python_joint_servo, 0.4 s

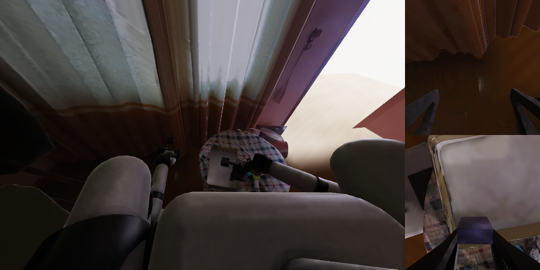R joints -4 56 -46 -135 -12 63 -39, 347 -114 109, 8 24 -97, 95 -32 0, 38. L joints 17 16 2 -109 -4 42 -3, 529 283 78, 71 14 -69, -3 -97 -22, 89. Torso joints 508. Base. Camera 65 61 722, 70 0 -72, 0 -100 0
right.servo_j([-0.071, 0.984, -0.809, -2.352, -0.212, 1.096, -0.688])
right.gripper.move(0.038)
left.servo_j([0.303, 0.274, 0.041, -1.903, -0.073, 0.742, -0.044])
left.gripper.move(0.089)
torso.move(0.508)
base.move(0.000, 0.000, 0.000)

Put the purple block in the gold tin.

right.servo_j([-0.184, 0.825, -0.969, -2.153, -0.283, 1.023, -0.704])
right.gripper.move(0.033)
left.gripper.move(0.090)
